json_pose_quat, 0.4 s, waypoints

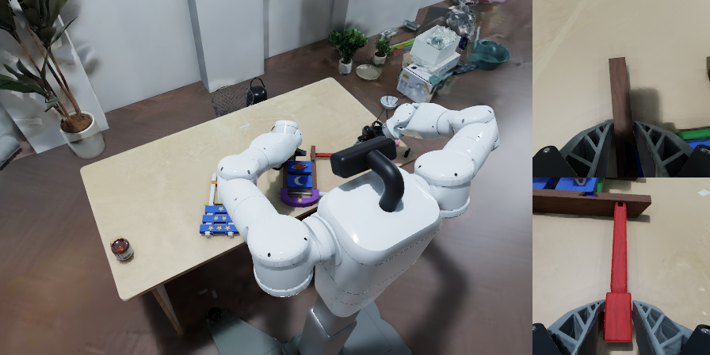R 446 -363 27, 32 59 -74, 90 -44 4, 22. L 544 -116 26, 38 -25 -89, -55 -83 0, 16. Camera -277 364 1099, 56 -27 -78, -43 -90 0
{"right": {"position": [0.446, -0.363, 0.027], "rotation": [0.176, -0.788, -0.500, -0.314], "gripper": 0.022}, "left": {"position": [0.544, -0.116, 0.026], "rotation": [0.068, 0.930, -0.281, 0.227], "gripper": 0.016}}

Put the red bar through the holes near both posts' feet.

{"right": {"position": [0.451, -0.353, 0.028], "rotation": [0.177, -0.787, -0.500, -0.315], "gripper": 0.000}, "left": {"position": [0.544, -0.117, 0.026], "gripper": 0.000}}
